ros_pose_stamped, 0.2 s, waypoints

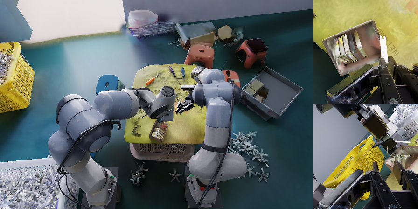R 399 -185 131, -74 67 -1, 51 55 -66, 31. L 344 -89 127, 5 0 -100, 73 -68 4, 11. Camera -190 -26 1188, 52 -1 -85, -2 -100 0
right_pose: {position: {x: 0.3989, y: -0.1846, z: 0.1309}, orientation: {x: -0.472, y: -0.531, z: -0.009, w: 0.704}}
right_gripper: {position: 0.0309}
left_pose: {position: {x: 0.3444, y: -0.0888, z: 0.1272}, orientation: {x: 0.917, y: 0.398, z: 0.025, w: 0.010}}
left_gripper: {position: 0.0106}

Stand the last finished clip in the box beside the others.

right_pose: {position: {x: 0.4366, y: -0.2212, z: 0.1341}, orientation: {x: -0.460, y: -0.528, z: 0.006, w: 0.714}}
right_gripper: {position: 0.0504}
left_pose: {position: {x: 0.3370, y: -0.0615, z: 0.1188}, orientation: {x: 0.949, y: 0.312, z: -0.026, w: -0.024}}
left_gripper: {position: 0.0005}
